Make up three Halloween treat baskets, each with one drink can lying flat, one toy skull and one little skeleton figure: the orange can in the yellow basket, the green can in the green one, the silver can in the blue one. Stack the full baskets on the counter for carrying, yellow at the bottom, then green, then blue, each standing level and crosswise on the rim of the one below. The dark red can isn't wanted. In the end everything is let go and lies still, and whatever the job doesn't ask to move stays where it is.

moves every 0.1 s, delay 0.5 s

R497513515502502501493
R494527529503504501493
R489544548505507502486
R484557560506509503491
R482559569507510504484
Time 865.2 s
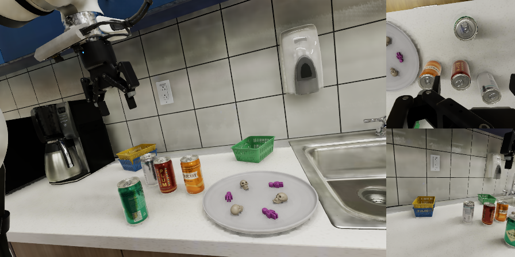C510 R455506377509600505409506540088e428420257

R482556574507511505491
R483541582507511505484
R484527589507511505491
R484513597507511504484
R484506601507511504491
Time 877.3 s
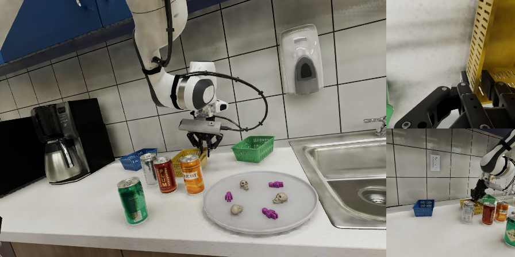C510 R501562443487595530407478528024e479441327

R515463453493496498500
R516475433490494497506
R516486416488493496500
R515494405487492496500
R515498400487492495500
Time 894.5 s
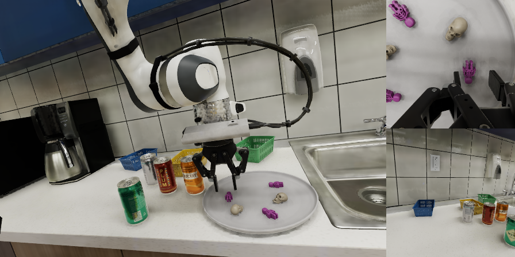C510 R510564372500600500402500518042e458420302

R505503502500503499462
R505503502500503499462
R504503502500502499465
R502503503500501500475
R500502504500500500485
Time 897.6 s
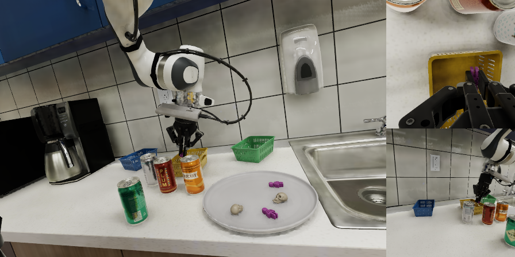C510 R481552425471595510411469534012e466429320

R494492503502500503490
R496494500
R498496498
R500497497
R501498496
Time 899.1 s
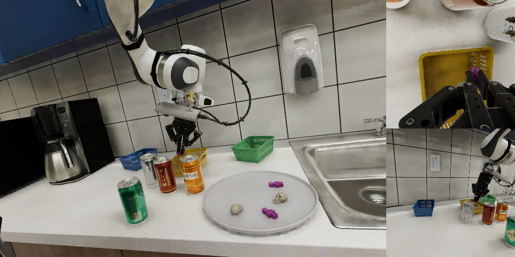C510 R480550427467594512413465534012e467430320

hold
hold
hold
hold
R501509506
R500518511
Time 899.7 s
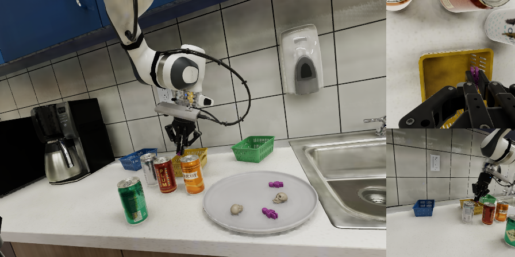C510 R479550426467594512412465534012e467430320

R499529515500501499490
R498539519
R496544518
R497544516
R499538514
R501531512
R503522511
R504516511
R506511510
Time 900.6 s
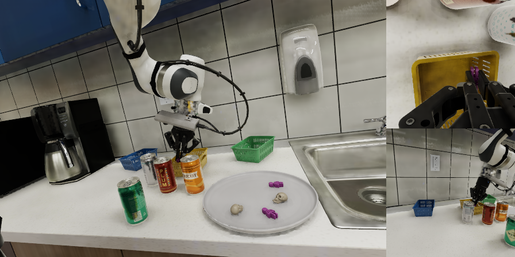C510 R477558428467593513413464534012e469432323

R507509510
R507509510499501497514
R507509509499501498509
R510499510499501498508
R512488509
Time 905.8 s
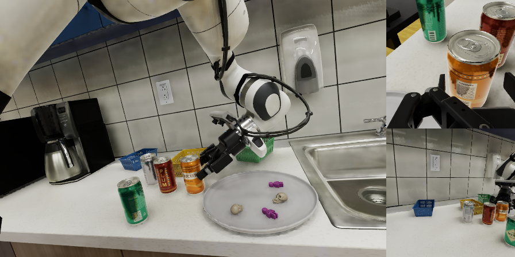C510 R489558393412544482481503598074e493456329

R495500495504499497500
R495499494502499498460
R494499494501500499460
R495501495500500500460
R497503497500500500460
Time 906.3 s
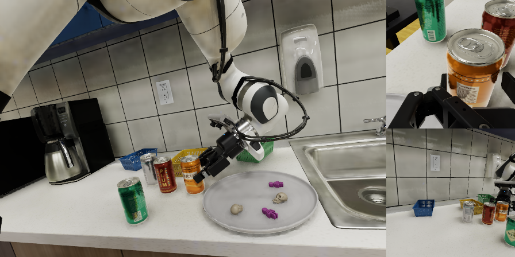C510 R487560393412544482481502598072e493456329

R499503498500500500460
R501503500500500500460
R501503500500500500460
R501503500
R501503500
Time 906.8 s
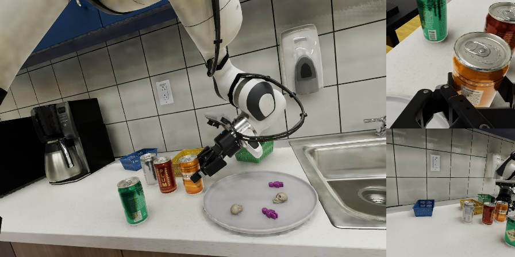C510 R486559392413547483480500598057e491452328

R501503500
R501503501
R501503501
R501503501
R501503501
R501503501
R501503501
R501503501
R502488501501500497490
R502474502502499493490
R502461506506496486490
R500448509510493481490
R497443511514488476490
R494444512517484473490
R493451513519481471490
R492458513520480470490
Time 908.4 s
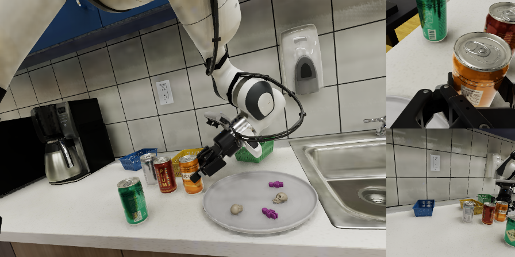C510 R486559392414548483481499598057e491451328

R493467515521480470490
R494472516521480470490
R495479518521480470490
R496483520521480470490
R496487522521480470490
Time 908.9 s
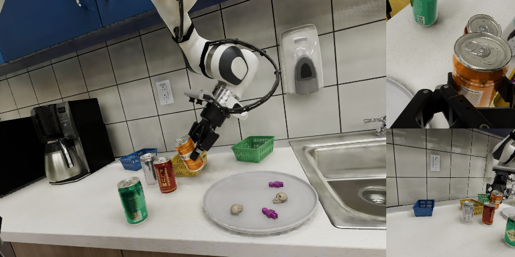C510 R488546402432572487468487594057e478437323

R496489523521480470490
R496493523521480471490
R497495524521480471490
R497499523521480471490
R497502523521481471490
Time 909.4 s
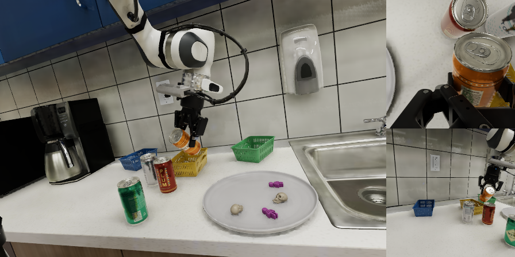C510 R487541416469595502438478575057e462426316

R496504520518484476490
R496506517515488481490
R498506513510493488490
R500504510506496493490
R501498508504499496490
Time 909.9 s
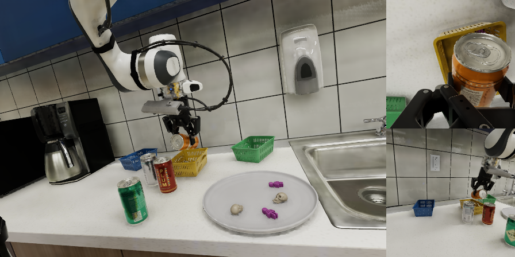C510 R486543428499597524417486554057e456423314

R501493508502500498490
R501489507
R501488507
R502488506
R502488506
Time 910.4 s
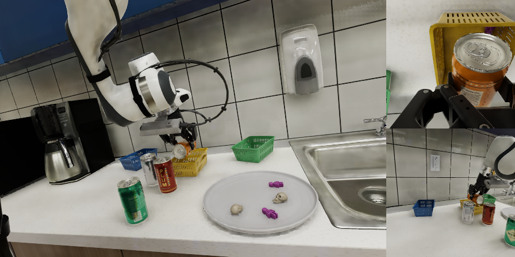C510 R485549433516590542407499536057e455425318

R501489506
R501491503
R500494500
R499497498
R500499497
R500500497
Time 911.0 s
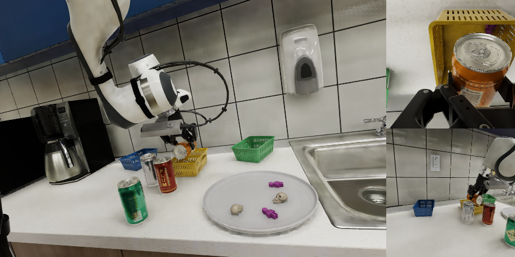C510 R485549434516589543407500536057e455425319

R501500497
R501500498
hold
hold
hold
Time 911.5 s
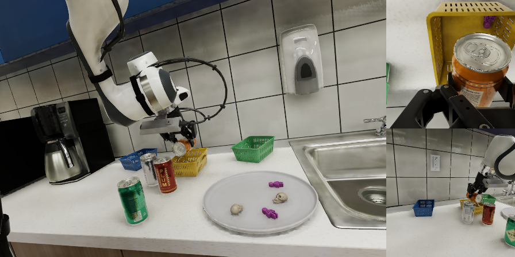C510 R485547435517588543407500537057e455425318

hold
hold
R501506503
R503512507
R505520509
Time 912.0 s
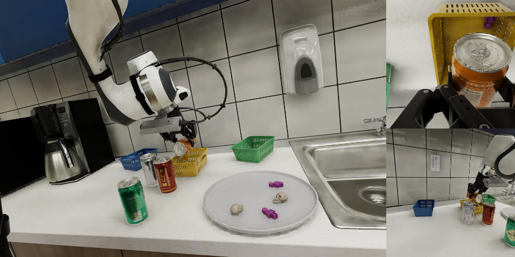C510 R486547435517589543407500537057e455425318

R506528512
R506534513
R504537515
R502537515
R501535514
R501529514
R501524513
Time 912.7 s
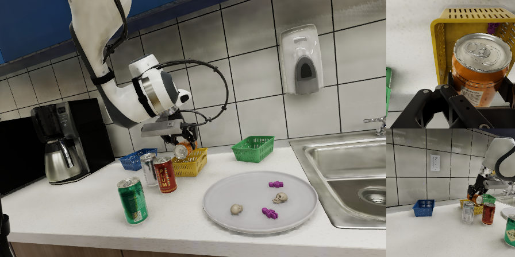C510 R486550434517589541407501537057e456426320

R502517512503500499490
R502512512503500499490
R502508511
R501506510
R502505510
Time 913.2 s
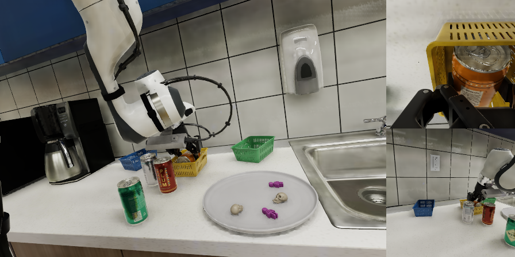C510 R487561435517590541407500537057e457431327

R502505509
R501505508
R500505506
R500503503
hold
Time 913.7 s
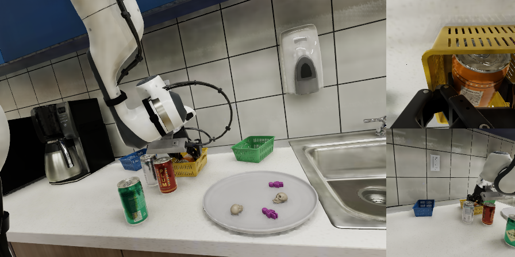C510 R487564436517589542407500538057e456433330

hold
R501499498
R500499498
R500499498
R500499498
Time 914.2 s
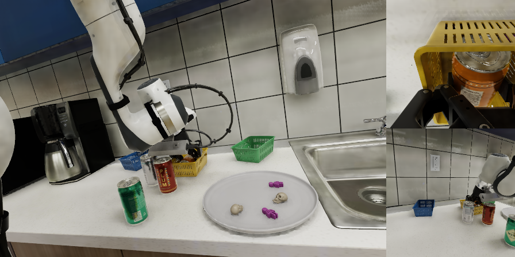C510 R487565438518588543407500537057e456434333

R500499498
R500499498
hold
R500499498
R500499498500500500514
R500499498500500500508
R500500498500500500508
R500500498
R500489498
R499477498
R500461496499501501500
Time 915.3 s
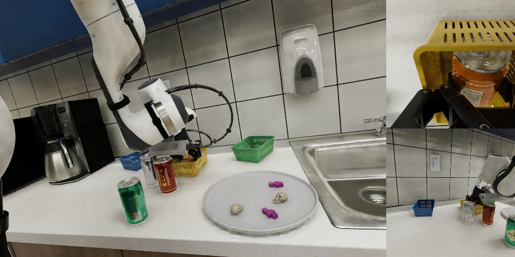C510 R487565438518588543407500537057e456434333

R501449492498502501500
R511450479496509503500
R520456466495515505500
R533476448493526510495
R542493436492534513495
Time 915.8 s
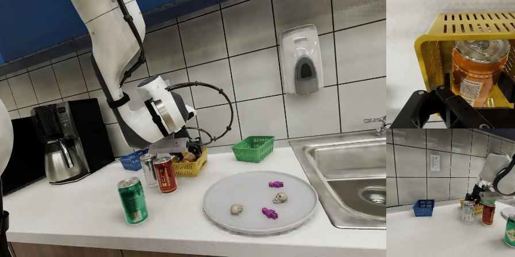C510 R488562439518588545407499538065e456433330

R548506428491541516493
R551512426492545517500
R552513427492547518494
R552513428493548518500
R552512430493548518493
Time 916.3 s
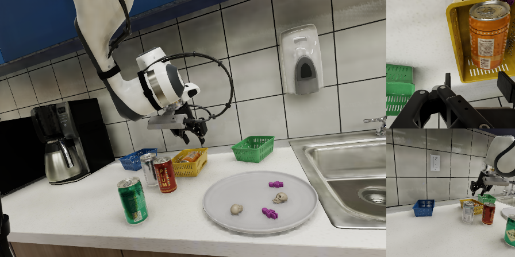C510 R497545432521590538417496556061e456425317

R551512433493548518500
R549513439494546518494
R548514445494545518500
R538521460496536515495
R530528474496529512500
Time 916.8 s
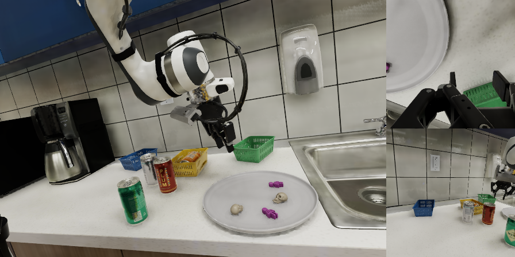C510 R521549404519597516463492593052e458422310

R515531491498518509500
R505530502499510507500
R498522509500505505500
R497514511500503504500
R498508511501502503500
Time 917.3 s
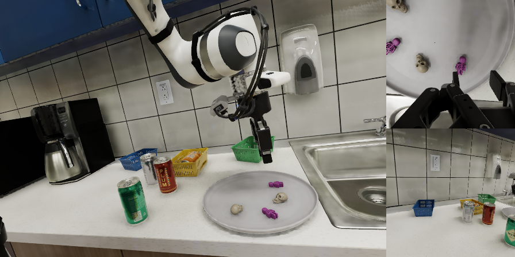C510 R541552378507600502519497598045e464423308

R497506511501501503500
R497506511501501503500
R496506510501501503500
R496506509501500503500
R496505506
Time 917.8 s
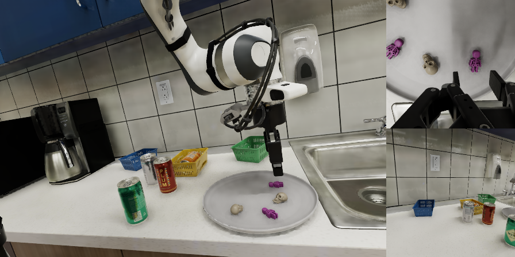C510 R544559374502600499531500595044e468426311

R498503504
hold
hold
R500498498
R500498498
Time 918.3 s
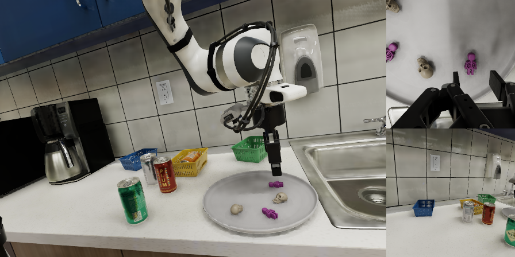C510 R544560376501600500532500595044e469427312

R500499498
R500499498
R500499498
R500499498
R500499498
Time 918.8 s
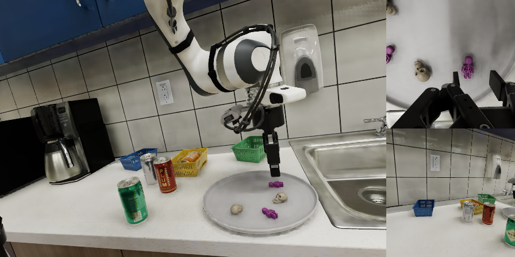C510 R544560377500600500531500595044e470427313

R500499498
R500505498500502500500
R499512498
R499519498500503500500
R499526499500503500500
R501526500500503499494
R502525501500502498494
R503519502
R503514503501502498500
R503509503501502498500
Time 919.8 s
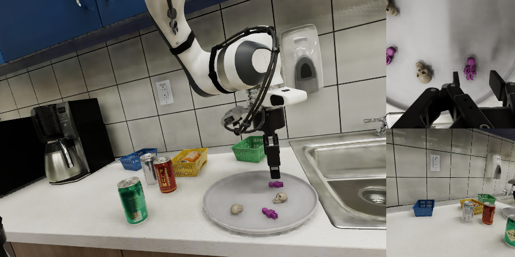C510 R543562376498600500532501595044e470428314

R503505503501502498500
R503504503501502498462
R503504504501502498462
R503504504501502498465
R502504503501502498475
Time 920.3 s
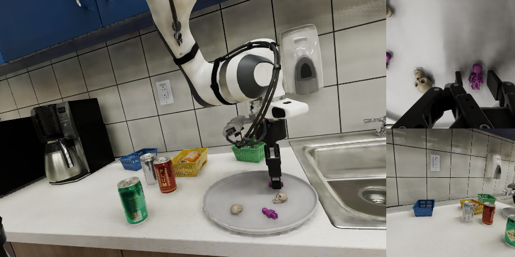C510 R543568376498600499533502595038e473430316

R500504502501501499485
R499503501500501499488
R499502501500501500488
R498502500500500500488
R498502500
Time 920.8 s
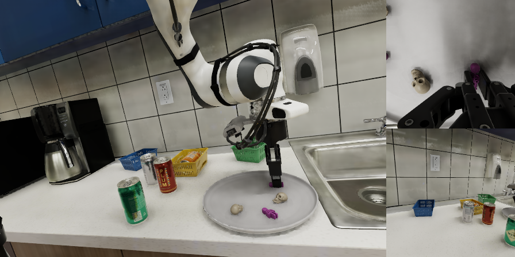C510 R543569376499600499533501594015e473430316

R498502500
R498502500
R498502500
R498502500
R498502500
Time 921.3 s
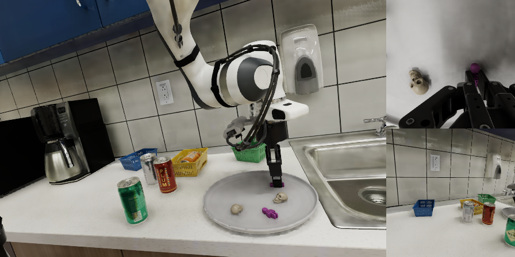C510 R544569377500600500534500594012e473430317

R498502500
R498502500
R498502500
R498486502500498500490
R498470504500497500490
R497457518503488501490
R496446530505480502490
R495448549509467503490
R495455563512458505490
R496465573514452505490
R499473578514448505490
R502480582515447505490
R504485584515446506490
R506490575514452506490
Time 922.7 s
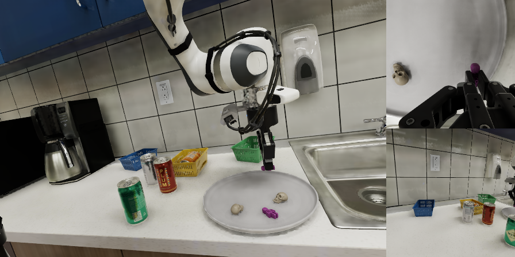C510 R542559388499600507514493599012e471429316

R508494566512458505490
R510497547509470504490
R510499532507480503490
R510496518504488503490
R509492509502492502490
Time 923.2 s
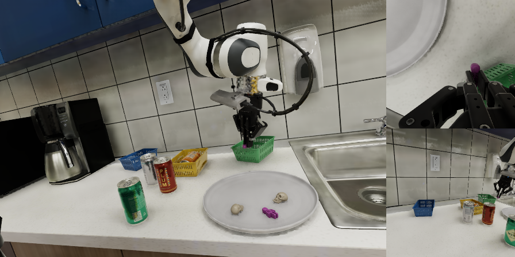C510 R537550416486597520454476586012e476435321

R507489504502495502490
R506487501501496501490
R505487500501496501490
R505488499501496501490
R505490499501497501490
